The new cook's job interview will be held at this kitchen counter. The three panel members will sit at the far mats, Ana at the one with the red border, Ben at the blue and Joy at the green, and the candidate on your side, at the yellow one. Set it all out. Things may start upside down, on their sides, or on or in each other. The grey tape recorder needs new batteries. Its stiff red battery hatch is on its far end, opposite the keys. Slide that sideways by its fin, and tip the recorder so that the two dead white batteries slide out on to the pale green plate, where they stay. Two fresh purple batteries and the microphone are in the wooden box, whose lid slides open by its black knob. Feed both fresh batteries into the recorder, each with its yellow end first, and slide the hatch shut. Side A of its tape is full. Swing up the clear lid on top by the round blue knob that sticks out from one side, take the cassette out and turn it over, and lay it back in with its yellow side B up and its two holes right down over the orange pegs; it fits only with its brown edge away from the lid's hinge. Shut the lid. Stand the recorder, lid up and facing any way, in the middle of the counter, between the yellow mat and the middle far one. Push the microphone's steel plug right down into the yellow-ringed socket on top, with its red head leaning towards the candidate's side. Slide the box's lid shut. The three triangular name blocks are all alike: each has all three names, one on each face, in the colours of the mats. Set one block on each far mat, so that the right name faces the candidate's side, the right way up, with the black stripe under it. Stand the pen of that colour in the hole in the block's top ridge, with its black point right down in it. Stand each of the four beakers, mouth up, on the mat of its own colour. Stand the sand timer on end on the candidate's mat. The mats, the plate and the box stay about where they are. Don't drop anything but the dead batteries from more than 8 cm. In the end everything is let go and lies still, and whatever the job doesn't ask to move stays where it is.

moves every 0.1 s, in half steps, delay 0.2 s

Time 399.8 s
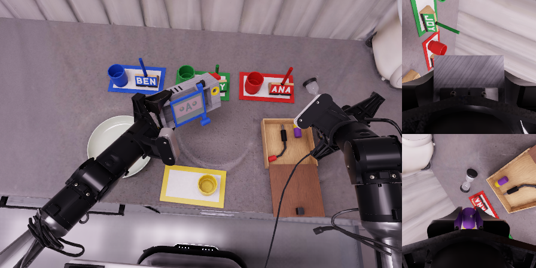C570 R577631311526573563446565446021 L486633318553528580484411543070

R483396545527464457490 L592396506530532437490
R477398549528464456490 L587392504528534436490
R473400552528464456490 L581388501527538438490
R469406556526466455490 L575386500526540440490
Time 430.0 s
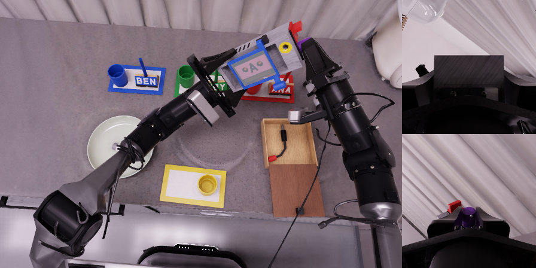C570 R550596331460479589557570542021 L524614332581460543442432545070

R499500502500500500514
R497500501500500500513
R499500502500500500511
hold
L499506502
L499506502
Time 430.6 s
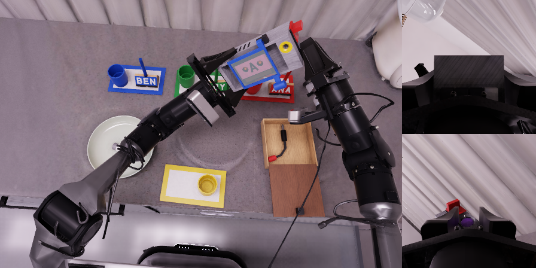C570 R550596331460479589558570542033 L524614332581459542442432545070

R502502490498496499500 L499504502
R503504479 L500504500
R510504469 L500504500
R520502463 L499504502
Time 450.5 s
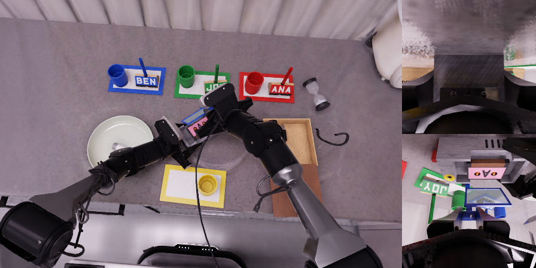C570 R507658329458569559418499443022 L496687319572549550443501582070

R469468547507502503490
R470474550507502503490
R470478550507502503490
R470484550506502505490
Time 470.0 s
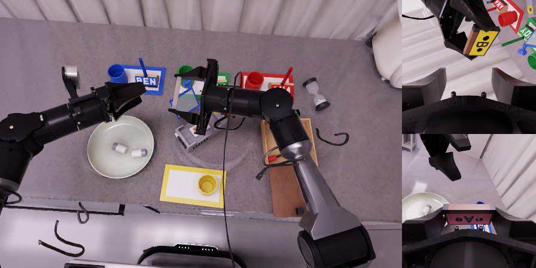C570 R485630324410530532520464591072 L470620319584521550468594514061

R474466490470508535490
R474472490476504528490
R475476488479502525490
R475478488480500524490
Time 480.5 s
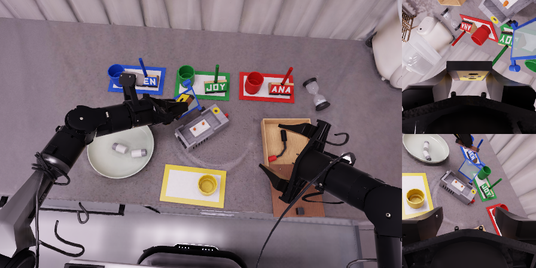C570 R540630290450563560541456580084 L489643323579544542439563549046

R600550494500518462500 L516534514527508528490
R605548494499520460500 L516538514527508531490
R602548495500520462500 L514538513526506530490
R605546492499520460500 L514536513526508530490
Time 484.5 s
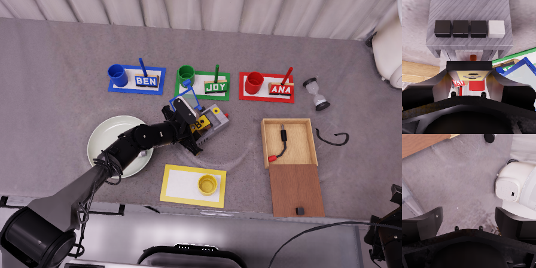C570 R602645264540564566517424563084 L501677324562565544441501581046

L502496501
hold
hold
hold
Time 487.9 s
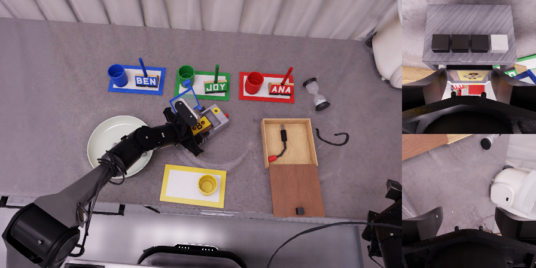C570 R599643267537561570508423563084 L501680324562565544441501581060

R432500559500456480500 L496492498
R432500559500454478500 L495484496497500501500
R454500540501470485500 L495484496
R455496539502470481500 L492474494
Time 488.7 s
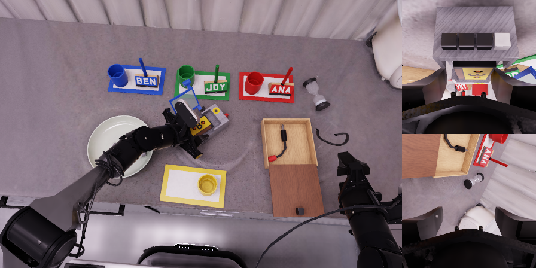C570 R581644283515556581467425558084 L501678322562567542443501582060

R451482539507472486500 L467464509502484501500
R447482541508472484500 L473466511507476503500
R441482545509468482500 L474468512512468508500
R451482539508472484500 L480472515512470508500
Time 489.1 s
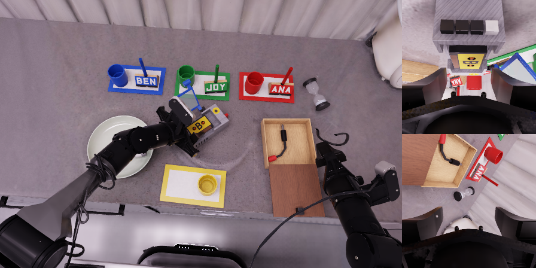C570 R573645290506556583452429551084 L497674322558567545438500579060

R447480541509472482493 L498458508523474502500
R439478544509470482493 L514446502535478497500
R446478539510474485500 L521444503535482492500
R444478538509472482495 L529446490536498480500
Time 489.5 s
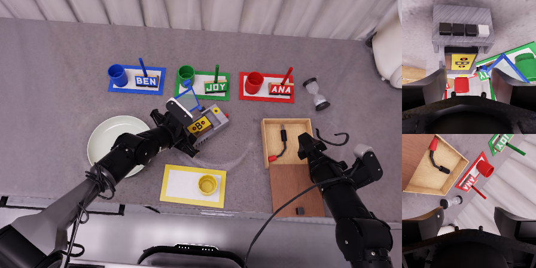C570 R565645297497555583438434542080 L494672321546570555428493569060

R438476542509470480495 L535452472536512466500
R451476532509476486500 L533458476531516468500
R449474533510474485500 L525474476524520469500
R443472537510472483500 L512488475518522467500
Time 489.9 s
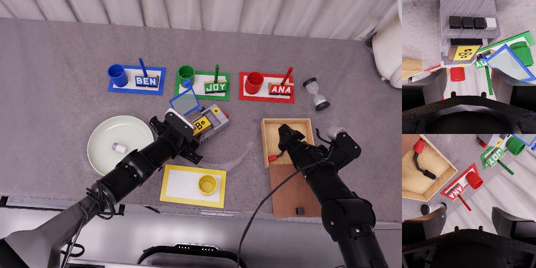C570 R555645304488556582425441530074 L495669318546560565425488565060

R443472535512474484500 L512494470513524468500
R436472536512472484492 L507504477505528476516
R433468539512470484492 L503506488500528482516
R439466535512472484495 L504506491497528488508
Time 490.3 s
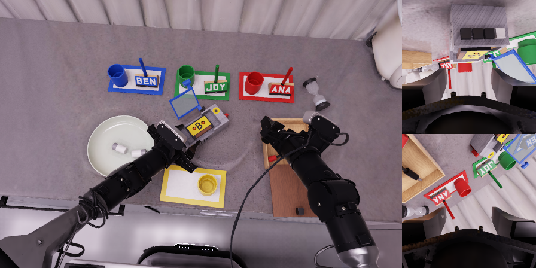C570 R546646311481557580416449517072 L494671314557551565428493569064

R437466534512472484495 L504510495494526490511
R434466533510470483495 L503518499491526496511
R441466525510472485500 L506516501491522496506
R440466525510470485495 L506510507494516495500
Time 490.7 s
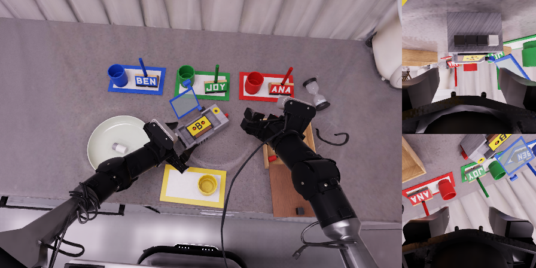C570 R536646319474557578409458501063 L491673314565549558435496576082

R434464526512468484495 L505506509494512495500
R444460520510474487500 L506502507495508496500
R440458520511472485495 L510500502496506494500
R436456523511470485495 L512498499496506494500
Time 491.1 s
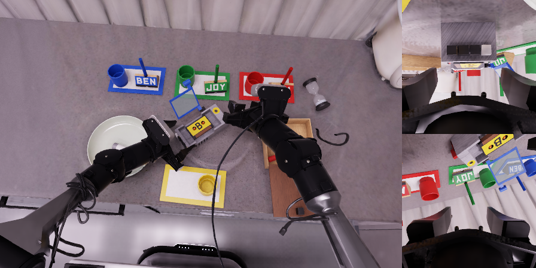C570 R526647327468559574407468485057 L489675316568552553440498580085

R448452517512474488500 L514498498499506493500
R444452515515472487495 L513496500499504493500
R436450518516468485495 L512496499498504495500
R447446513514474489500 L509496500498504495500
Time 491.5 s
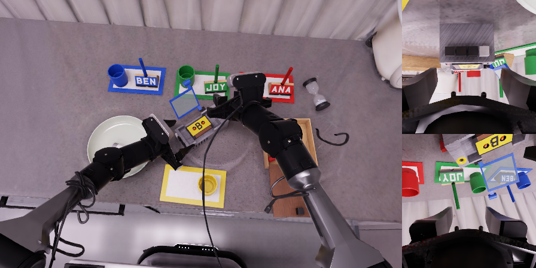C570 R516649334463562569407478470052 L489675316568552552440499580085

R449446509514476489500 L507496499
R453444506515478492500 L505500498
R455438507518478491500 L501500498
R470436497515484496500
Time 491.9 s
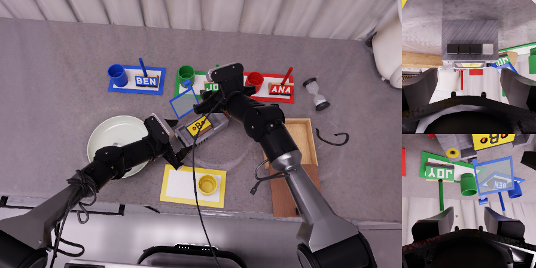C570 R507652340459563565411488456049 L491675316570550550442500581085

R477434493512488497500
R480432491514490498500
R480430491514490498500
R483430490513490500500
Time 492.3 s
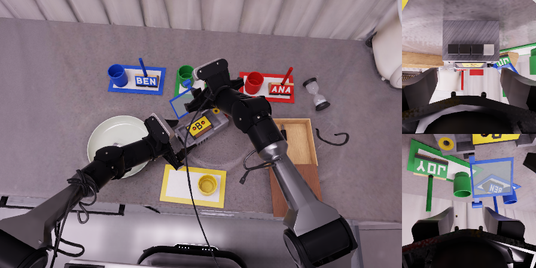C570 R501654343457565563415494448049 L491675316570550550442501581085

R486426487513492502500
R491422482512494503500
R491422482514494504500
R491422482514494504500
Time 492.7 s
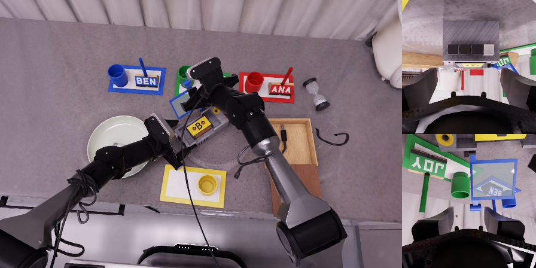C570 R498657345457565562417498445049 L491675316570551550442501581085

R490424484514494504500
R492420483513496506500
R495416482513496506500
R499414479512498508500
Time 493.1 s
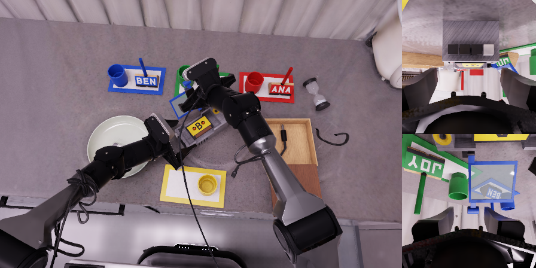C570 R497658346457566562418500443049 L491675316570551550442501581085

R501412479512498508500
R501412479512498508500
R503412479512498508500
R503416479512498508500
R501424483510498507500
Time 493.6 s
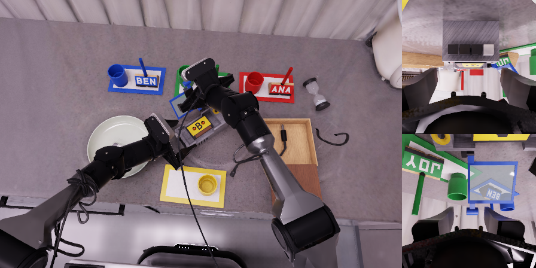C570 R496658346457566562418500443049 L491675316570551550442501581085

R499446488508498506500
R499474493
R499494497
hold
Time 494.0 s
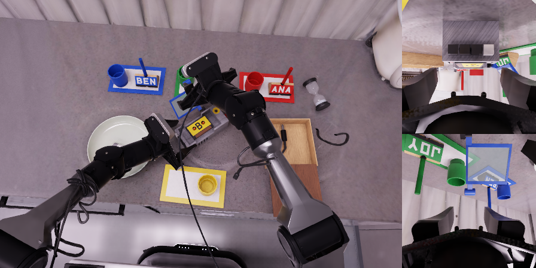C570 R496648344454561564419501442049 L491675316570551550442501581085

R500506500
R500506500
R502506501
hold
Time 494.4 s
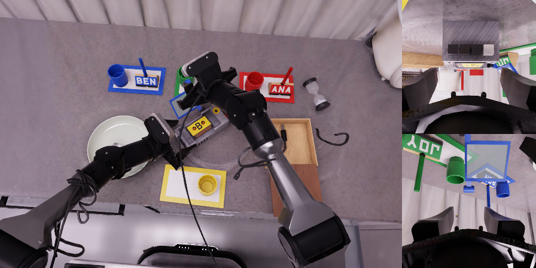C570 R496647344454561564419500441049 L491675316570551550442501581085

hold
hold
hold
hold
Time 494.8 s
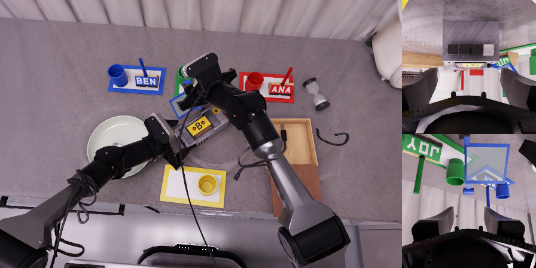C570 R496648343454562564419500441049 L491675316570551550442501581085

L502508501
L501516503503500499500
L501528503
L499540502
R492504503 L501546503
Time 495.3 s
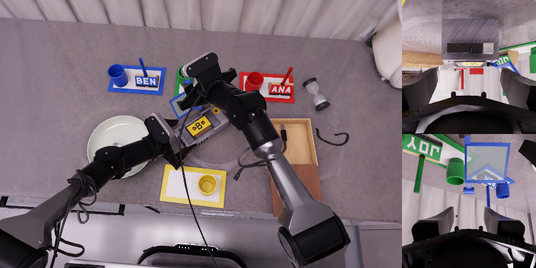C570 R496648344454561564419500441049 L491675316571549551442500581085

R486510507 L503544504
R482516514 L505544504
R482526520498500499500 L505544503496502500500
R484532525 L505532498
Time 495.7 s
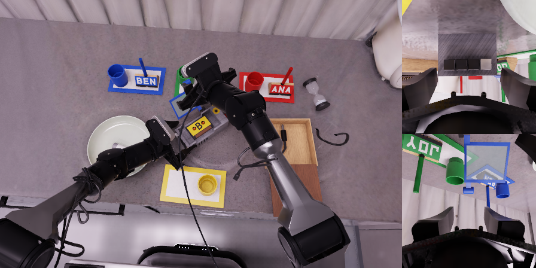C570 R495648344454561564419500441049 L491680317570549551441499581085

R488536525496502498500 L504520495
R489536523 L504508495
R489532523496502498500 L504506495
R491530524 L504508495
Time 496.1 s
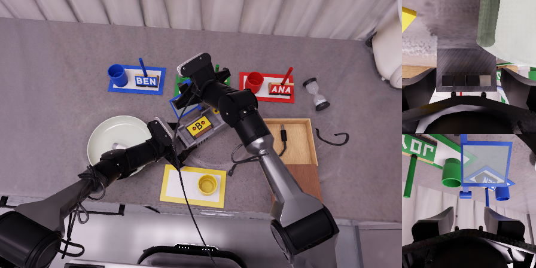C570 R492652347453562563420500441049 L491684318570551550441500581085

R492530525496504498500 L504508495
R494532522495502497500 L504506497
R495532520495502497500 L502504496
R497524512 L501504498
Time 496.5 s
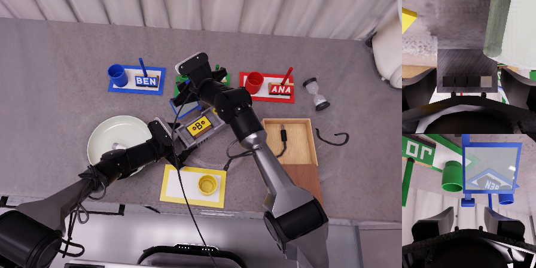C570 R491657351454562564419500442049 L491684317570550550442500581085

R500514504
R502504501
hold
hold
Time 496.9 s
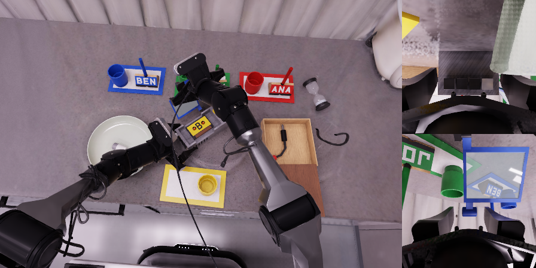C570 R490661352454563563419499442049 L491685317571550550442501582085

hold
R500502500499502497460 L500500500500500500460
R500504500499500497460 L500498500500500500460
R500504500498500499466 L500500500500500500460
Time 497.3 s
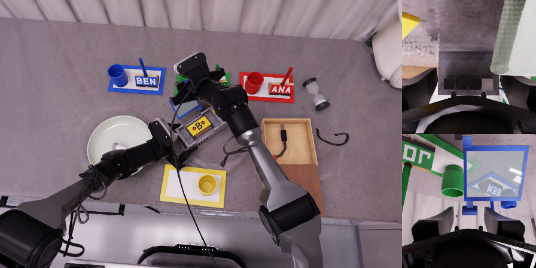C570 R490660353455563563419499442041 L491685317571550550442501582078

R500502500500500500478 L500500500500498500460
R498502499500500500478 L500500500500498500460
R500502500500500500478 L499500502500498500460
R508500488
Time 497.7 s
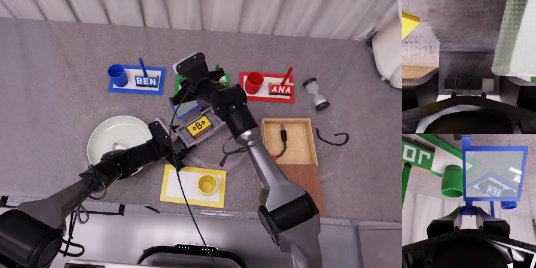C570 R490660352455564563418500442022 L491685317571550550442501582070

R516496476496500498490
R524490463
R530486455495498497490
R536492448493498497490
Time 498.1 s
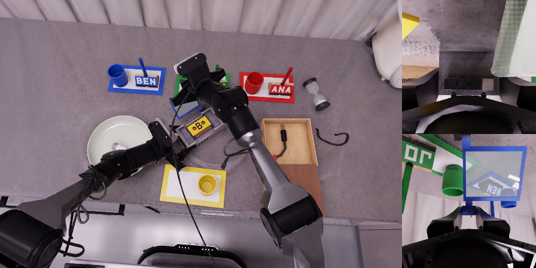C570 R491659351455563563418500442022 L491685317571550550442500582070

R536498448494500495490
R538506447495500496490
R538512447495500497490
R537520449
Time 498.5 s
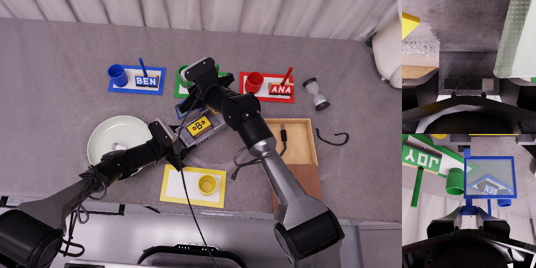C570 R496655343456565562418500442022 L491685317571550550442501581070

R537526449495498497490
R537534451495498497490
R536540453495500496490
R532546455
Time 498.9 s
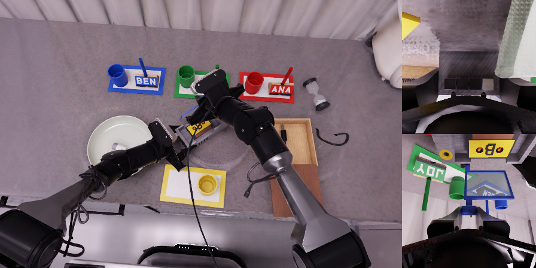C570 R502655335456565562419500442022 L491685317571550550442501581070

R530550459
R528554465496500498490
R526558468495500496490
R523564471495500496490
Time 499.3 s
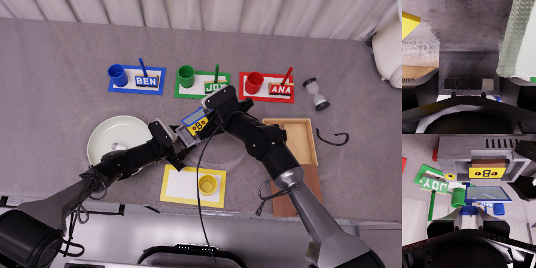C570 R508659327457567561418500442022 L491685317571550550442501581070

R521568475495500496490
R514554484
R510550489
R508550493495500497490
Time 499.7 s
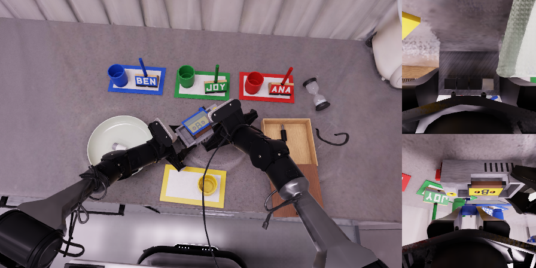C570 R511666322458567560418501442022 L491685317571550550442501581070

R508552493495500497490
R508550493495500497490
R505544494495500497490
R504544495493500497490
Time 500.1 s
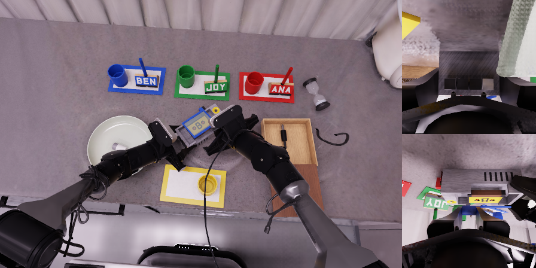C570 R512669321457567561418501442022 L491685317570550550442501581070

R504544495491500496490
R505548494491500496490
R503552493491500496490
R503554493489500495490
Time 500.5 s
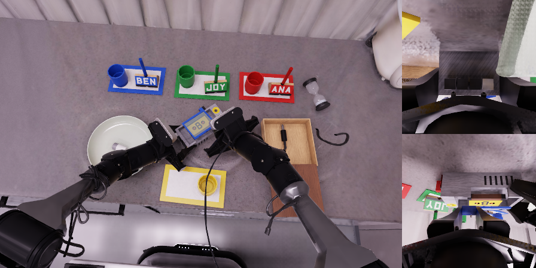C570 R513670320457567561418501442022 L491685317570550550442501581070

R503550493489500495490
R504544495490500498490
R504542495490500498490
R503544495491500496490
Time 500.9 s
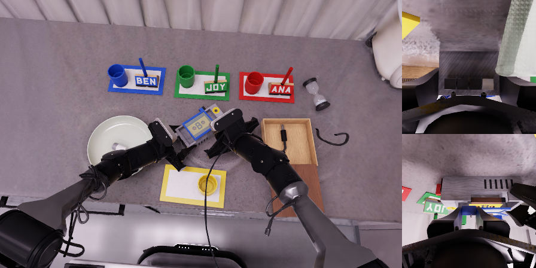C570 R513672320458568560418501442022 L491685317570550550442501581070

R501542494491500496490
R501542494490500498490
R502534496492500498490
R501520498
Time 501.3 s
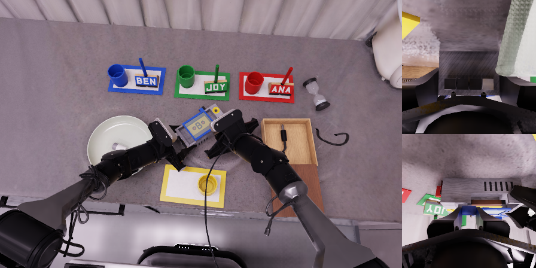C570 R513673320458568560418501442022 L491685317570550550442501581070

R499512497
R499512497
R499510497
R499510497
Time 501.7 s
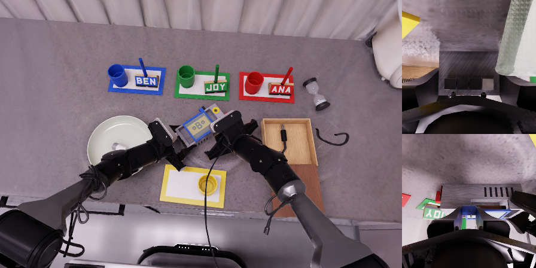C570 R513675320459570559419500442022 L491685317570550550441501581070

R499510497
R499510497
R501508498
R501508498
R499508497
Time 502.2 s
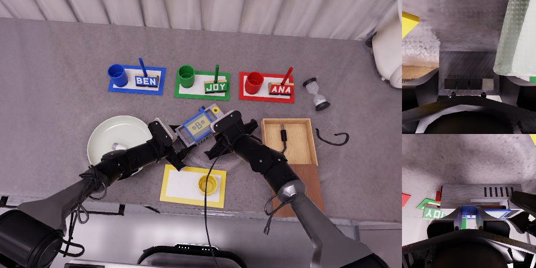C570 R513675320458569559419500442022 L491685317570550550441501581070

R499508497
R499508497
R499508497
R499508497
R499508497
R501508498
R501508498498500499531
R499508497498500499531
R499506497498500499524
R500482500504500502505
R498472504506498501500
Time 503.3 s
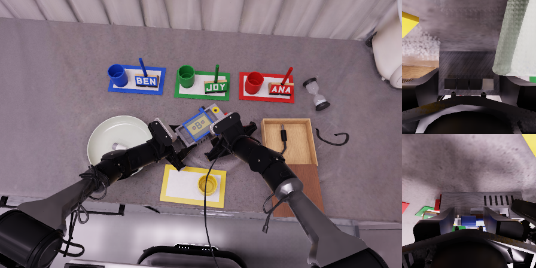C570 R514680319459572556418499442048 L491685317570550550441501581070

R498474504506498501500
R498476504
R506472487502498501500 L501500498500502500517
R512474470496498498500 L500500500500502500517
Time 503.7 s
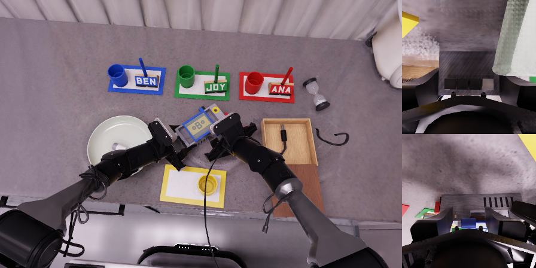C570 R514680319459572556418499443051 L491685317570550550441501581070

R526470450485500499500 L501500498500502500514
R540476435473506501500
R538490447475506501500
R557494469475514497500 L499496497
